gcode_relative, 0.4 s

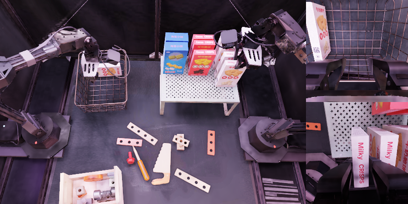R 197 -291 293, 1 19 -98, 100 0 2, 20. L 218 259 169, -1 2 -100, -100 -10 1, 38. Camera -293 8 957, 44 0 -90, 2 -100 1

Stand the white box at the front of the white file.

T1 G91 G1 X-0.6 Y-1.2 Z-0.9 A0.0 B-0.1 C0.1 S34.7
T2 G91 G1 X18.4 Y0.0 Z-5.3 A0.0 B-0.3 C0.2 S39.5
